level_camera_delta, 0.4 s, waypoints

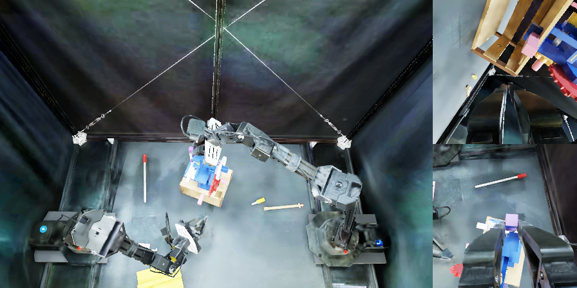R -46 917 445, -68 73 9, 11 -2 99, 13. L -6 1143 272, 52 25 82, -32 -83 45, 0. Camera 1231, 3 89 45, 100 -3 0

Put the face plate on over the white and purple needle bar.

R505493497500501501487 L500500500501499500500
